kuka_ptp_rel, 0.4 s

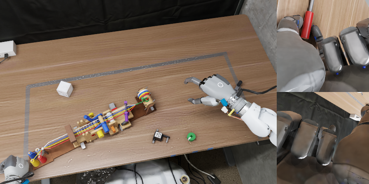R joints -89 -68 13 -115 -26 18 -14, 481 -211 225, 43 45 -78, -86 -7 -51, 57, tips -69 -129 234, -66 -198 235, -30 -145 134, -9 -147 131, 10 -153 122. L joints 102 42 -27 -110 103 -17 -7, 354 559 9, 17 71 -68, 98 -16 7, 21, tips -59 153 222, -59 184 224, -30 153 127, -9 155 123, 10 160 115. Camera 47 80 1131, 46 -9 -88, -19 -98 0

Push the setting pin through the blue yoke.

R: GRIP(59.7)
L: PTP_REL {A1 0.18, A2 0.03, A3 -0.03, A4 0.23, A5 0.21, A6 0.40, A7 0.78}
L: GRIP(0.0)
L: SET_thumb({thumb_x 3.0, thumb_y 5.4, thumb_z -2.4})
L: SET_index({index_x 2.2, index_y -5.7, index_z -1.8})
